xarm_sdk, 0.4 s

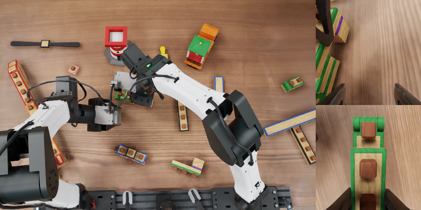R 335 72 56, 7 26 -96, 98 -22 1, 31. L 270 144 46, 11 -73 -68, -98 5 -21, 49. Camera 27 25 885, 31 -2 -95, -3 -100 1
right.set_servo_cartesian([335.2, 72.3, 55.9, 179.5, -15.6, 77.3])
right.set_gripper_position(276)
left.set_servo_cartesian([269.5, 144.4, 46.2, -162.7, -44.7, -105.1])
left.set_gripper_position(442)

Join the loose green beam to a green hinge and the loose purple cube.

right.set_servo_cartesian([333.6, 71.4, 48.9, 179.7, -15.4, 77.3])
right.set_gripper_position(0)
left.set_servo_cartesian([269.8, 144.5, 46.2, -162.5, -44.7, -105.2])
left.set_gripper_position(444)
